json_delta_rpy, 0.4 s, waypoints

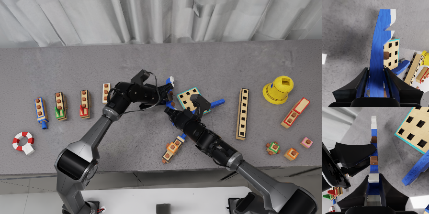R 330 -41 116, 68 41 -61, -21 -68 -70, 14. L 395 -28 95, 27 -56 -78, 27 -74 62, 24. Camera -6 -8 888, 42 1 -91, -2 -100 -2

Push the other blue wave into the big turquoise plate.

{"right": {"position": {"x": 0.0, "y": -2.0, "z": 2.0}, "rotation": {"roll": 0.2, "pitch": 0.0, "yaw": -0.2}, "grip": 0.00}, "left": {"position": {"x": -0.8, "y": 0.6, "z": -1.2}, "rotation": {"roll": 0.3, "pitch": 0.3, "yaw": -0.4}, "grip": 0.42}}
